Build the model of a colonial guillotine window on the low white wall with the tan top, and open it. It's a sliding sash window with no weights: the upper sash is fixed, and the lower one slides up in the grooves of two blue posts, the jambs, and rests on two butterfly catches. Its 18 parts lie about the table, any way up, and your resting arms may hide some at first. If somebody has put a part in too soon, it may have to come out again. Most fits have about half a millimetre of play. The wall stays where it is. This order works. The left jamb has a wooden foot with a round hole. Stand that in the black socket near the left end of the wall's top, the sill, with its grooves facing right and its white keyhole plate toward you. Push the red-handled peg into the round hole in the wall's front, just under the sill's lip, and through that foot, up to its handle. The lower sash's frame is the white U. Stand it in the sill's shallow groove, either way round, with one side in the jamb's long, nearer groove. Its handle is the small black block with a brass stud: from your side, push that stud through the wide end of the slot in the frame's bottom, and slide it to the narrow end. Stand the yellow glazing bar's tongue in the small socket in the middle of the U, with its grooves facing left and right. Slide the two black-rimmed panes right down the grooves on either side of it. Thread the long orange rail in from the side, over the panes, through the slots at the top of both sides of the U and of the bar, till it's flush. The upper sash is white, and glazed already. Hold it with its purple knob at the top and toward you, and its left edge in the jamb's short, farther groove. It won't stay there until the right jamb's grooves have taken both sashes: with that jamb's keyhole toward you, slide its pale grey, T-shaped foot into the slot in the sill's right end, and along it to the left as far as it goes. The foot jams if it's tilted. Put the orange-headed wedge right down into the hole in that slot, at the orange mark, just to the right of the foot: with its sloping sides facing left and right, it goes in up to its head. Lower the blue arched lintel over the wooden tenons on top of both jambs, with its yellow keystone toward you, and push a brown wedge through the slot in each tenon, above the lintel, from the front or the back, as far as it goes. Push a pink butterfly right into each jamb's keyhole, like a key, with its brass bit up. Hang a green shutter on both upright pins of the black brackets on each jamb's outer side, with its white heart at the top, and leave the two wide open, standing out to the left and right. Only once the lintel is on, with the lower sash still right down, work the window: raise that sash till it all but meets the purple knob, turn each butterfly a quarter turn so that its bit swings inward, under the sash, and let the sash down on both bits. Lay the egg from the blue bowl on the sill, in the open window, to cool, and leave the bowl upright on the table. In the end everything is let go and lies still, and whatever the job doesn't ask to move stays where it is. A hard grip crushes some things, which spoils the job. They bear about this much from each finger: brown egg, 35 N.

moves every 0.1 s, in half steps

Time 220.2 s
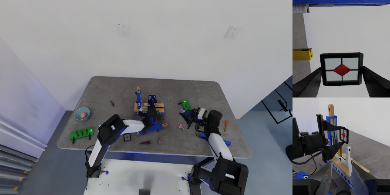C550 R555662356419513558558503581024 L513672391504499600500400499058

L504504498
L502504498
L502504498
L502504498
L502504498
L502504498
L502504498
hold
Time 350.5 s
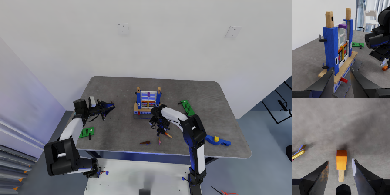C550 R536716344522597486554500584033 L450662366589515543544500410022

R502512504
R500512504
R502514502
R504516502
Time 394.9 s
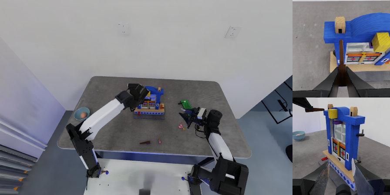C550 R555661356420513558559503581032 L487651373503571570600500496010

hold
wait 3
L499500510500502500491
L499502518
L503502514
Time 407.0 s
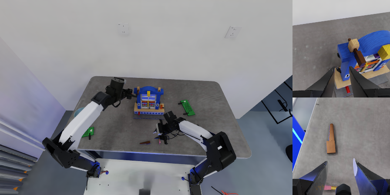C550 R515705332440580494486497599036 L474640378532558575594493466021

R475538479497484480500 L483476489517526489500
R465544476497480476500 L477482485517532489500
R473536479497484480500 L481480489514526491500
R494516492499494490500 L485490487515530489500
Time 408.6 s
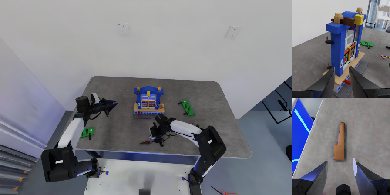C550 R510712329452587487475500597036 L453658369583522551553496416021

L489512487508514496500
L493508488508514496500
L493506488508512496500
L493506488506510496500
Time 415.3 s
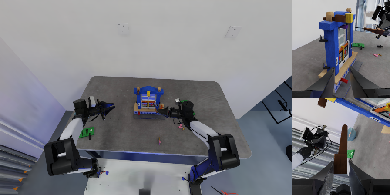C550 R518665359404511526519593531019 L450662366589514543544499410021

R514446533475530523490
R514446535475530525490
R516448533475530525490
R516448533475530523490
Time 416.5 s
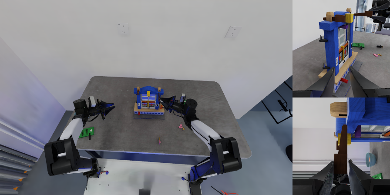C550 R522651371414500552500600499019 L450662366589514543544499410021

R502492508
R502494506
R502494504
R502494504
R502494504
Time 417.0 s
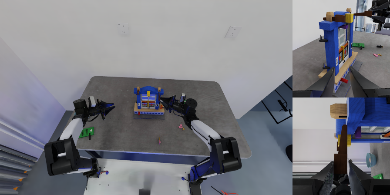C550 R522651372415500552500600499019 L450662366589514543544499410021

R502494504
R502496502
hold
hold
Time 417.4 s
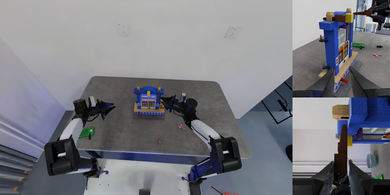C550 R522650372415500552500600500019 L450662366589514543544499410021

hold
hold
R502500504
R502502506
hold
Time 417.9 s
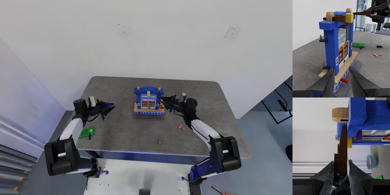C550 R523651373415500553500600500019 L450662366589514543544499410021

hold
R498498502
R498498508
R499500512
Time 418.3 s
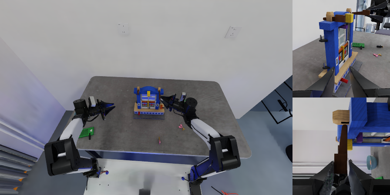C550 R523650374415500553500600500018 L450662366589514543544499410021

R501502512
R500502508
R501500510
R501500512
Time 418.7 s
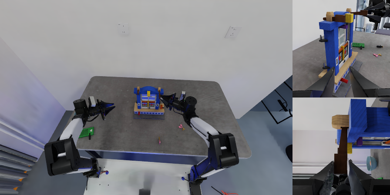C550 R523650376415500553500600500018 L450662366589514543544499410021

R500502508
hold
hold
hold
R500500508
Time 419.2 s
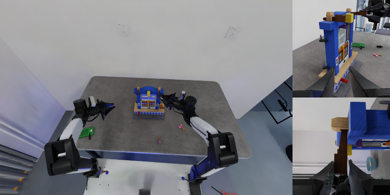C550 R523651377415500553500600500019 L450662366589514543544499410021

R501500518
R501500522
R501502520
R501502512
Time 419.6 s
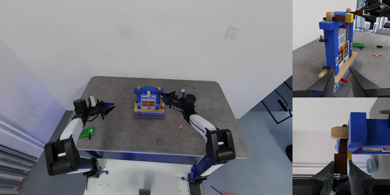C550 R523651381415500552500600500019 L450662366589514543544499410021

R501502512
R501502514
R501500514
R501500514
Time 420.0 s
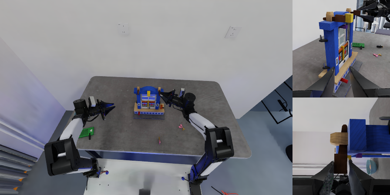C550 R523651383415500552500600500019 L450662366589514543544499410021

R501500514
R501500512
R500500508
R500500508
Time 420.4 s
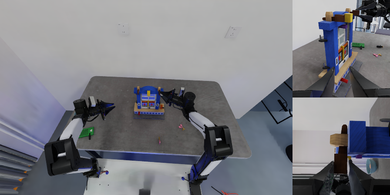C550 R523651384414500551500600500019 L450662366589514543544499410021

R500500508
R500500508
R500500508
R500500508
R500500506
R500500506
R500500508
R500500508
R500500506
R500500506
R500500506
R500500506500504498514
R500500508500504498514
R502500506500504498511
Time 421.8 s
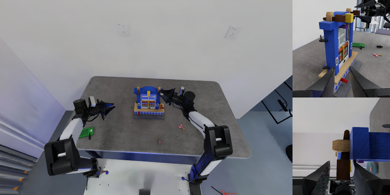C550 R523650386415500553500600500030 L450662366589514543544499410021

R500506496
R500506496
R500504496
R500502496
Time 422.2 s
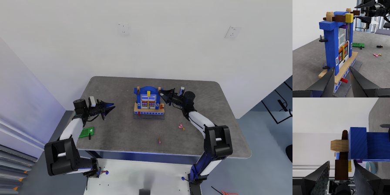C550 R523651386415501553501600500031 L450662366589514543544499410021

R511502489
R525500483
R522502471500496496500
R512506463500494492500
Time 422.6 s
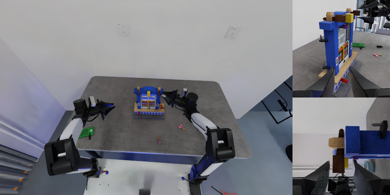C550 R527652383416502554501600499031 L450662366589514543544499410021

R499522446497492482493
R497534436495492476493
R494538430493490472500
R492540428492490470500
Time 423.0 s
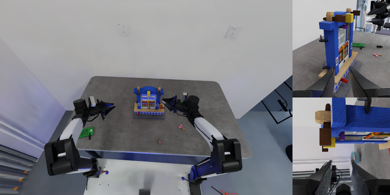C550 R527657371414517548517598495025 L450662366589514543544499410021

R495528452495492480500
R498530456495492480500
R497538446495492474500
R496528454497494478500
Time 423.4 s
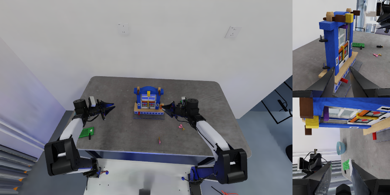C550 R526662362415529543529595493025 L450662366589514543544499410021

R498536464495492474500
R498546464492492466500
R498552456490490460500
R500552454492488458500
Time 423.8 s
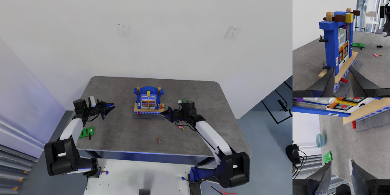C550 R525670355420548537548587490025 L450662366589514543544499410021

R502552454492488458500
R502552454492488458500
R502550456492488458500
R502550458492488458500
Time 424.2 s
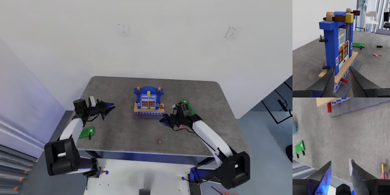C550 R525680346433569526570571490025 L450662366589514543544499410021

R504552458490490458500
R504554458490490458500
R504552458490490458500
R504550458492490458500
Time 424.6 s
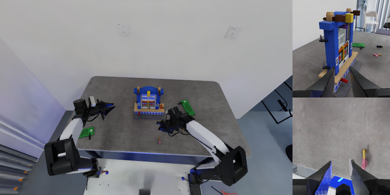C550 R525692336454588514588547493025 L450662366589514543544499410021

R506550466492490458500
R507548474492492458500
R507530486495496474500
R506524500495498476500
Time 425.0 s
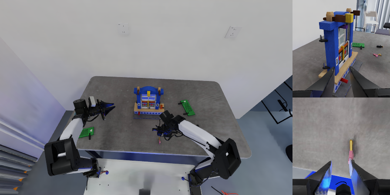C550 R525699331472596507596528498025 L450662366589514543544499410021

R505526510495496474500
R504530508495496474500
R506516504497498484500
R504512504499498486500
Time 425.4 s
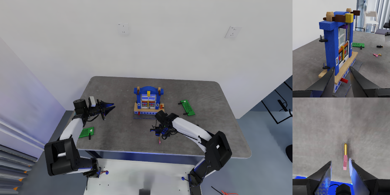C550 R525704333485599503599515500025 L450662366589514543544499410021

R504512504497498486500
R504514504497498484500
R504514504497498484500
R504514504497498486500
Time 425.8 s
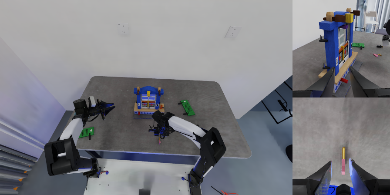C550 R525706334492600502600507502025 L450662366589514543544499410021

R506514504497498486500
R504508502499498488500
R504502500500500494500
hold
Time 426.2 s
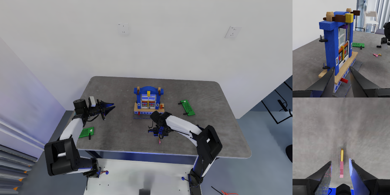C550 R525708334498600500600502503025 L450662366589514543544499410021

hold
hold
hold
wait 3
R502516500
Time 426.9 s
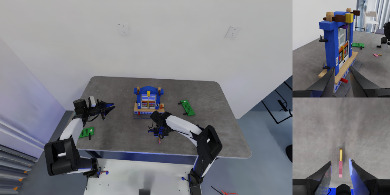C550 R526709334499600500600501503025 L450662366589514543544499410021

R502530500
R500528500
R498524502502502500500
R498522502
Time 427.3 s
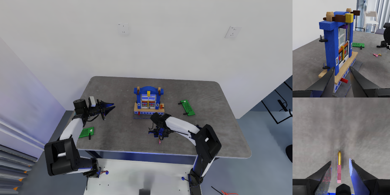C550 R526713333499600500600501503025 L450662366589514543544499410021

R500524500
R498522500
R498514500
R498514500
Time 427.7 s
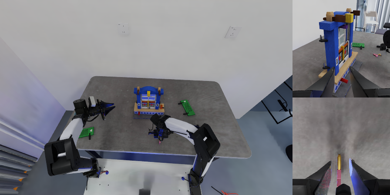C550 R526716333499600500600501503025 L450662366589514543544499410021

R498516500
R500520500
R500514500
R500508500
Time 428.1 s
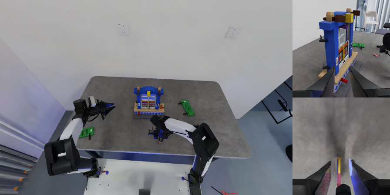C550 R526718333499600500600501503025 L450662366589514543544499410021

R500504500
R500504500500502500476
R500504500500502500476
R500502500500502500489
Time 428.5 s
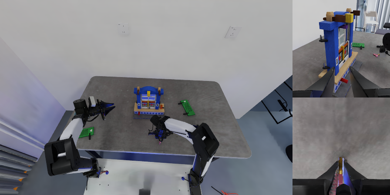C550 R526718333499600500600501502005 L450662366589514543544499410021

hold
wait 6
R500480500
R500458500
R492440508503502514496
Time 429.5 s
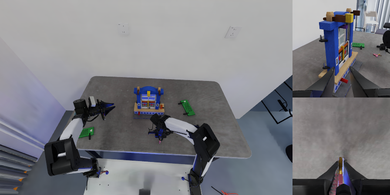C550 R526715334498600501600502501005 L450662366589514543544499410021

R487434515505504528496
R479438517508504538496 L516496491489494491500
R475440519510502540496 L533492482481488479500
R473442521510502542496 L539480478478484471500
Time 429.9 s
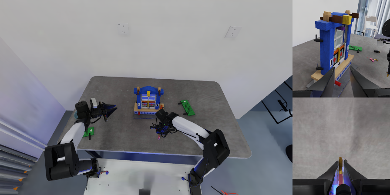C550 R524705337480598506598520497005 L453662363589512545546491411021

R473440523512502543496 L537474480478482467500
R473440523512502543496 L537472478476482465500
R471438524512502543496 L537472478476482465500
R471438524514502545496 L535474480476482465500
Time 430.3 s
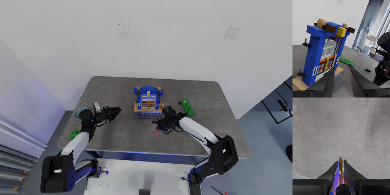C550 R520695343454588516588547496005 L463657357585500552549467419021

R471436524514502545496 L535476480476482465500
R471434526514502545496 L533478480476482465500
R471432526514502545496 L533478480476482465500
R473432523514504545496 L531482482476482465500
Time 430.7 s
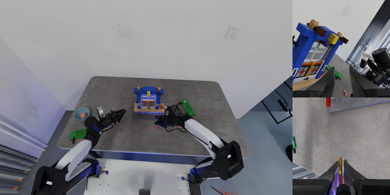C550 R516686347434571524573569496005 L471654351580491560546445430021

R473430523514504545496 L531484484476482465500
R473428525514502545496 L530490490476480467500
R473428525516502545496 L530494496476480467500
R475428523516502543496 L528498501476480467500
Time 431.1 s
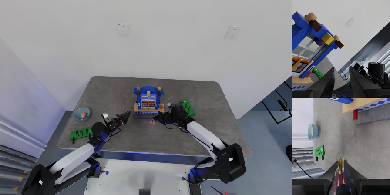C550 R512677352420550532552585499005 L479653348572486568538426444021

R477424523516504543496 L528498501478480465500
R477424523516504545496 L530498500478480465500
R477422523518502545496 L530498500478480465500
R479422523518502545496 L528498501478480465500
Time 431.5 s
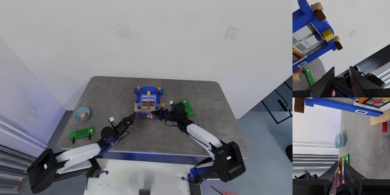C550 R509667358412525540529596504005 L487654347562484577526412460021

R481426519516502543496 L526496499478482467500
R487446511514500529496 L514494501487486477500
R488450505511500525496 L512498501489488481500
R488452505511500525496 L516500499487490481500
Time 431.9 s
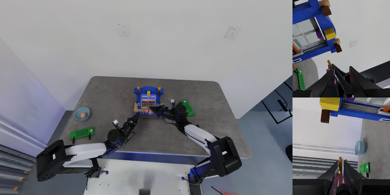C550 R506659361410505543510599510005 L491654347553484583515405472021

R488454505511498525496 L516500499487490481500
R492462502509500518496 L508500502491490484500
R496474498507498510496 L508500500491492486500
R498484496506498504496 L508500500491492488500
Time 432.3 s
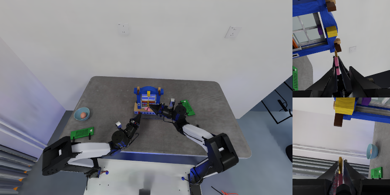C550 R505655362410495543501599512005 L494655346548484586507403478021

R498488496 L510502499491494488500
R498490496 L510504499491494490500
R498490496 L510502499493492488500
R498490496 L508502500493492490500
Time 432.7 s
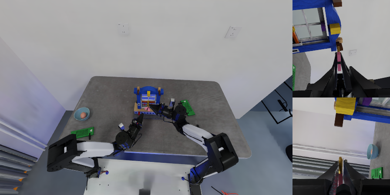C550 R505655362410495543500599513005 L497656346544486588501401484021

R498492496 L502500500496494494500
R498492496
R500494498 L496502502
R500496498 L498504502
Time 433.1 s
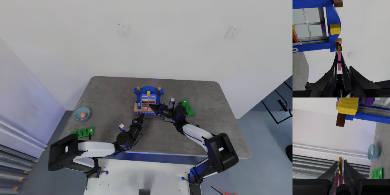C550 R505654362410494543500599514005 L498655345543486589499401485021

L498504502
hold
hold
hold
L505498514502502502500
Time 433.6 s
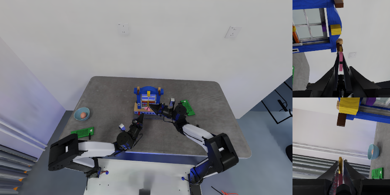C550 R505654362410494543500599514005 L497656346542486590500401485021

L509496526
L516496529504506500500
L517496525504506500500
L513496515504506498500
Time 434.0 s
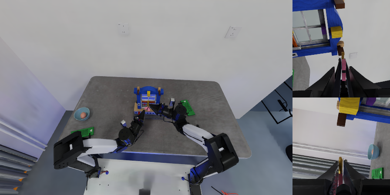C550 R505654362410494543500599514005 L499656352543486589501401484021

L511492511502504498500
L511492513
L511494513
L511498511
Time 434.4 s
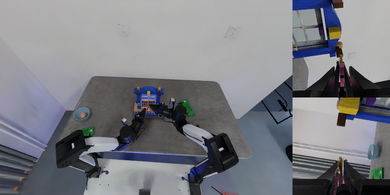C550 R505654362410494543500599514005 L500655354544485589500401483021

L511498511
L511498511
L511498509
L508498504
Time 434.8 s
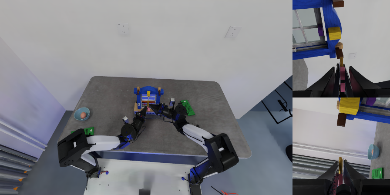C550 R505654362410494543500599514005 L502654356544485589500401483021

L504500502
L504500500500504498478
L504500500500504498478
L504500498500502498491
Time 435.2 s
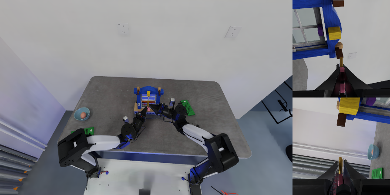C550 R505654362410494543500599514005 L502654357544485588500401483006

L504500498500502498495
L502500498500502498495
L502500498500502498495
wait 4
R500500500498500500514
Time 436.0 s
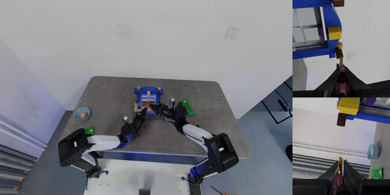C550 R505654362410494543500599515006 L502654357544484588499401483006

R500500500498500500514
R500500500500500500510
L496500502
L496500502
L496500502
